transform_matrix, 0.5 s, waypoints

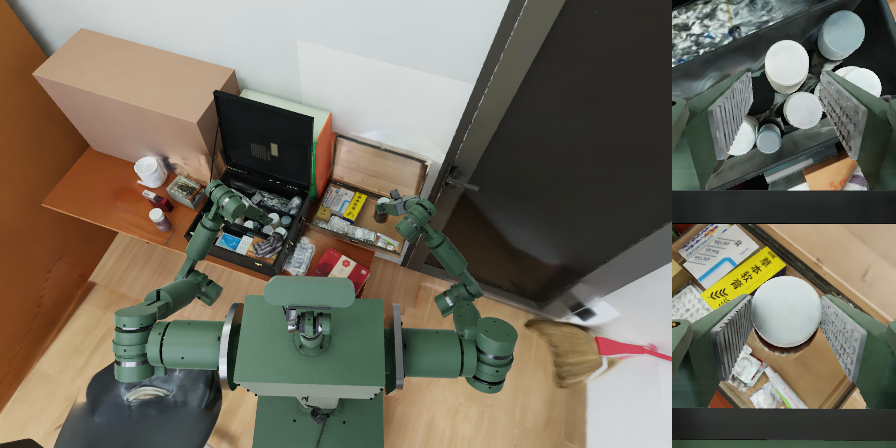R 588 -220 168, 53 23 -81, 40 -92 0, 47. L 534 224 139, 29 -25 -93, -66 -76 0, 48. Camera -178 -44 1395, 48 0 -88, 3 -100 2
right matrix: 0.748 0.399 0.530 0.588 0.323 -0.917 0.234 -0.220 0.580 -0.004 -0.815 0.168; gripper: 0.047
left matrix: 0.700 -0.655 0.285 0.534 -0.606 -0.756 -0.248 0.224 0.378 0.001 -0.926 0.139; gripper: 0.048

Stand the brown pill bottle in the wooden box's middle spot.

right matrix: 0.742 0.414 0.528 0.624 0.343 -0.910 0.233 -0.247 0.577 0.008 -0.817 0.122; gripper: 0.037
left matrix: 0.699 -0.655 0.285 0.534 -0.606 -0.755 -0.249 0.224 0.379 0.001 -0.926 0.139; gripper: 0.050
